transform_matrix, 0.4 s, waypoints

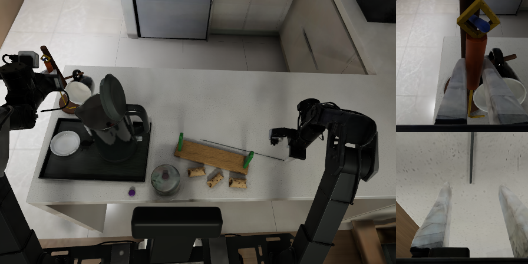R 362 -413 62, 0 0 -100, 97 -25 0, 48. L 559 402 225, 93 4 -37, 4 -100 0, 16. Camera -5 -3 871, 48 -9 -87, -2 -100 9
right matrix: 0.251 0.968 -0.002 0.362 0.968 -0.251 -0.002 -0.413 -0.003 -0.001 -1.000 0.062; gripper: 0.048
left matrix: 0.373 0.043 0.927 0.559 0.018 -0.999 0.039 0.402 0.928 0.002 -0.373 0.225; gripper: 0.016

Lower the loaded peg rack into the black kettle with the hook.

right gripper: 0.049
left matrix: 0.292 0.044 0.955 0.568 0.015 -0.999 0.041 0.405 0.956 0.002 -0.292 0.220; gripper: 0.000
